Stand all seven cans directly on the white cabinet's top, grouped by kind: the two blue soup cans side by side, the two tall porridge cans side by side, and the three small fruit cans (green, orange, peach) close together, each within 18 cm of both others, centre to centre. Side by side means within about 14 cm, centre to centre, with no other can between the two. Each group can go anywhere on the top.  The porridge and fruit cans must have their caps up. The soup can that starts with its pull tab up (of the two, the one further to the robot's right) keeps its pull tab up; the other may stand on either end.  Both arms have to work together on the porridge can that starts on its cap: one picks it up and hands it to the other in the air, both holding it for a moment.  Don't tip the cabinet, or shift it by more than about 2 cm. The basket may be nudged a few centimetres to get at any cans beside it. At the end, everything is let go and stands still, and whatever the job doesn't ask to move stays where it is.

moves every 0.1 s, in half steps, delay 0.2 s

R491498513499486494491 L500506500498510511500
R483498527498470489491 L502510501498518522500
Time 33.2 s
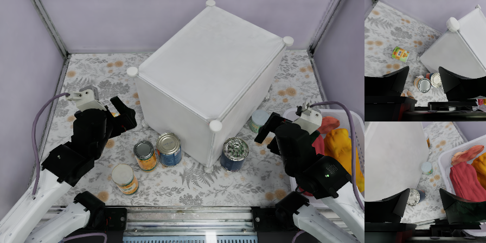C560 R564686347512548587592528472086 L447676359507538592592461509087

R487498551500456478493 L498518503495530537500
R490496572503444473500 L497524505494538546500
R502500594507430467500 L492532509491548558500
R510500611509418463500 L489534510491556566500
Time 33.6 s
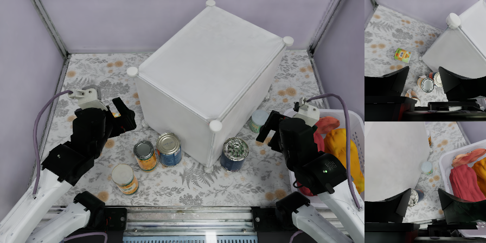C560 R565687350508551585595522477078 L446677360509540591595470504087

R527508621511408464500 L485538512493564571500
R533512627513402468500 L484538514493570574500
R537508628519398477500 L481536514493574574500
R535494631529396485500 L482538517492576573500
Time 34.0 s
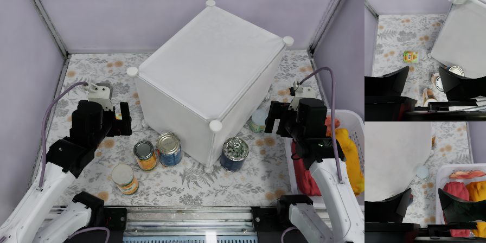C560 R574696364495559580600509500078 L442684362513549586599499485087

R532478639542396494500 L482536517491576570500
R535476643548398500500 L481532519490578567500
R527488643547404508500 L482524521491578563500
R522496637543410518500 L479516525490580560500
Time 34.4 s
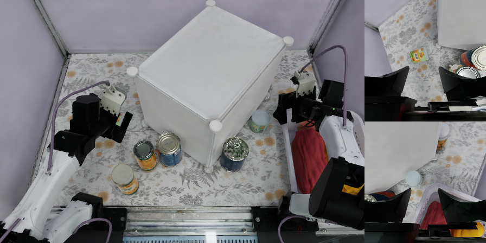C560 R584705381465562570592508538078 L437694364518564575585529455087

R509500627538422526500 L480518528487580558500
R500502619533432530500 L478524527482580558500
R489498602529444533500 L479528525477576554500
R484492589526454533500 L481530523472574551500
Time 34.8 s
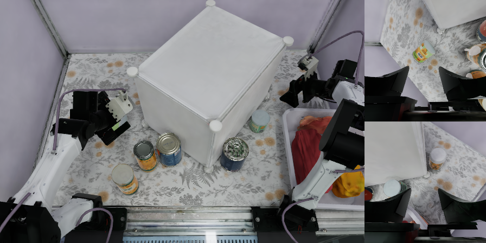C560 R592711406437550560571507570078 L431700368519577561554544428087

R476486568525464532500 L481528526469568544500
R473482557520470532500 L480526528469560542500
R469480542518476528500 L483522527469550537500
R468478539516480527500 L482520524470544536500
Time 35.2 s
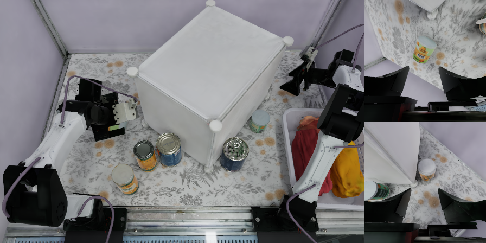C560 R595717423422537551556504583078 L428707372516589542516540410087

R465480525512482522500 L486514522473536531500
R467478522511486519500 L490510520477528525500
R471474512509488515500 L496506514481522519500
R474472500505490515500 L501502510487516513500
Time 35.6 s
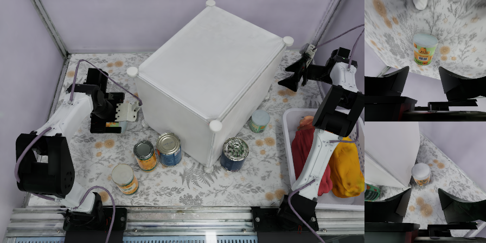C560 R595719431417528548550502586078 L425712378507596527493527404087

R478468498506492513500 L502496504490512508500
R477470495504494512500 L504492498492508505500
R477474492504494512500 L504490498494506501500
R477474492504494512500 L505490496
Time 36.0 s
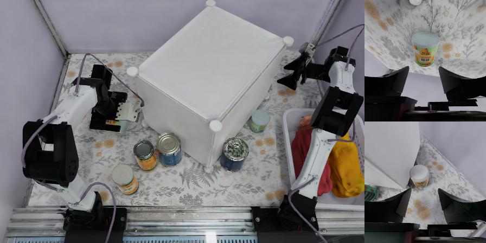C560 R594719433416527547549501587078 L424714380503598522485522404087

R481466497505494510500 L505492496
R485470498506496506500 L505492496
R491474499 L506494499
R499480502 L506498499
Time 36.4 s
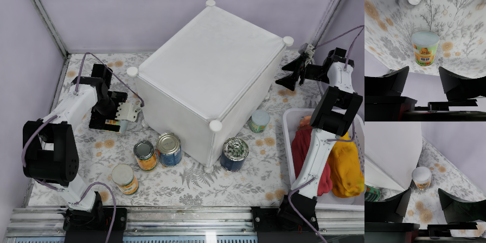C560 R592719432414523545547504588078 L424713380503598521483521404087

R502484501 L504500498
R504486500 L502502497
R504486500
R504488500
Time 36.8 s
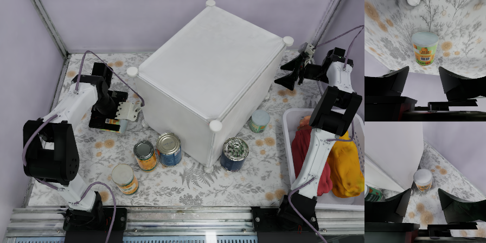C560 R591718432413521544546504589078 L425712380502598519482519403087

R503496499
hold
R503506499
R503508499
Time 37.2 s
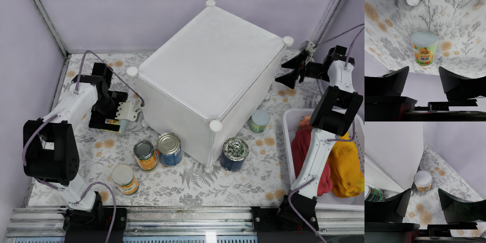C560 R591715432413521545546502589078 L425712380502598519482519403087

R503508499
R503508499
R503508499
R503508499
R503508499
R503508499
R503506499
R503508499
R503506499
R498510511501502498500 L502506508504500500500
R493512522505502496500 L504514517509502501500
R480520528504504498500 L505530522510502499500
R466512535508504495500 L507548523510502499500
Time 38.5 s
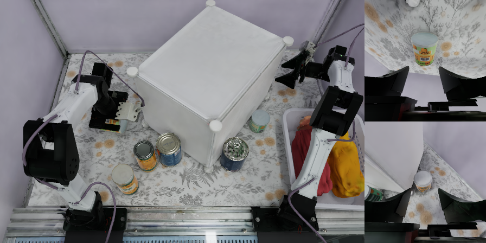C560 R591715432413521545546502589078 L425712380503598519482519403087

R450510537507502497500 L506560520507502500500
R444500543510500495500 L506568520
R449496543512500496500 L505570518
R452498538509502496500 L505566518
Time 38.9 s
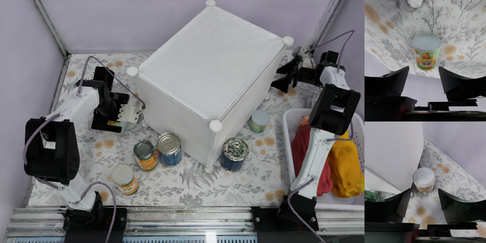C560 R586723433413521545547506588078 L425718382504597523482523404087

R461498532507502497500 L505560515500500500500
R463494531507502497500 L504558512
R470488528507500497500 L503550507497500501500
R476492523507500497500 L502542501
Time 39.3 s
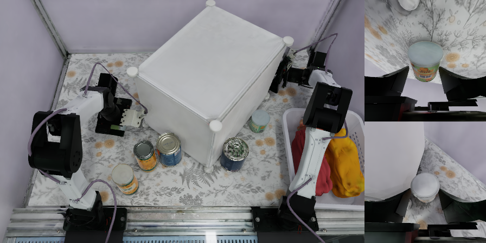C560 R579727435413521544546506588078 L426726383504597522481523404087

R485492516 L503528499
R491494513 L503520499
R494494510504502498460 L502516497497500501460
R495496508503502499460 L502514494497500501460
